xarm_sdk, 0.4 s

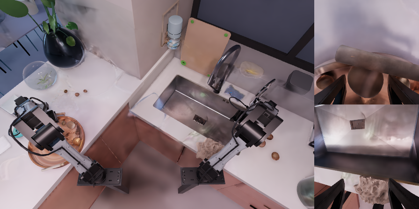R 283 -479 10, 25 26 -93, -56 -74 -36, 61. L 277 550 33, 17 7 -98, 45 -89 1, 57. Camera -135 -20 968, 49 -1 -87, -1 -100 1
right.set_servo_cartesian([283.2, -479.0, 9.8, -158.7, -2.4, -38.0])
right.set_gripper_position(530)
left.set_servo_cartesian([276.6, 549.6, 33.1, 179.1, -10.4, 26.8])
left.set_gripper_position(493)

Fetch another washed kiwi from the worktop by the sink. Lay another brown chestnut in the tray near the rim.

right.set_servo_cartesian([248.0, -523.4, -8.0, -166.6, 1.4, -38.4])
right.set_gripper_position(534)
left.set_servo_cartesian([304.5, 529.7, 97.2, 180.7, -13.9, 34.2])
left.set_gripper_position(501)
